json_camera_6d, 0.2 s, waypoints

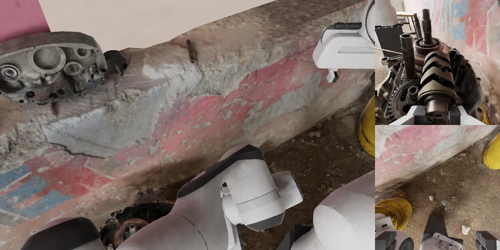R 350 -100 646, -1 62 78, 100 1 0, 78. L 18 256 821, -83 42 38, -13 -80 59, 20. Camera 965, 0 -63 -78
{"right": {"position": [0.350, -0.100, 0.646], "rotation": [0.007, -0.781, 0.624, 1.000, 0.012, 0.003], "gripper": 0.078}, "left": {"position": [0.018, 0.256, 0.821], "rotation": [-0.550, -0.440, -0.710, -0.127, -0.796, 0.592], "gripper": 0.020}}

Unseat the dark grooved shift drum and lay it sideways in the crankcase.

{"right": {"position": [0.350, -0.100, 0.646], "rotation": [0.013, -0.784, 0.621, 1.000, 0.017, 0.001], "gripper": 0.078}, "left": {"position": [0.024, 0.258, 0.819], "rotation": [-0.561, -0.438, -0.702, -0.138, -0.787, 0.601], "gripper": 0.000}}
